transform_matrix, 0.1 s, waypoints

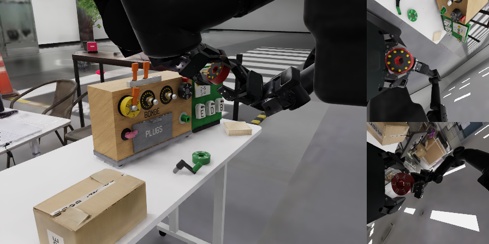R 265 60 347, 56 70 43, 30 -66 69, 79. L 271 67 355, -30 -86 -42, -69 -11 71, 66. Camera -128 780 500, 55 -76 -33, -81 -58 0
right matrix: -0.773 0.298 0.561 0.265 0.257 -0.661 0.705 0.060 0.581 0.689 0.434 0.347; gripper: 0.079
left matrix: 0.658 -0.693 -0.295 0.271 -0.499 -0.107 -0.860 0.067 0.564 0.713 -0.416 0.355; gripper: 0.066

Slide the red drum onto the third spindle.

right matrix: -0.773 0.295 0.562 0.272 0.257 -0.664 0.702 0.067 0.581 0.687 0.437 0.354; gripper: 0.080
left matrix: 0.658 -0.692 -0.297 0.270 -0.499 -0.105 -0.860 0.068 0.564 0.714 -0.415 0.355; gripper: 0.055
